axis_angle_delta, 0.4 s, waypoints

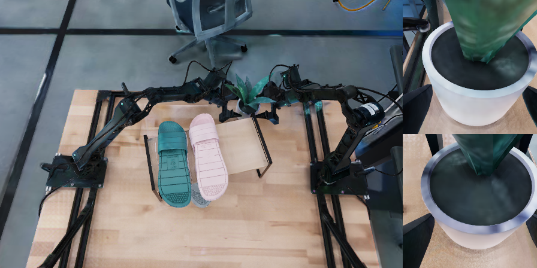R 291 -205 53, 3 76 -64, 100 -6 -1, 80. L 294 -129 49, -5 -85 -52, -100 4 2, 80. Camera -298 13 1031, 42 1 -91, 3 -100 0

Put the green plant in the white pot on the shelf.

right position: -0.6 0.6 3.8; rotation: 0.03 0.17 0.98 1.5
left position: -0.7 0.0 3.8; rotation: -0.05 -0.30 0.95 1.0
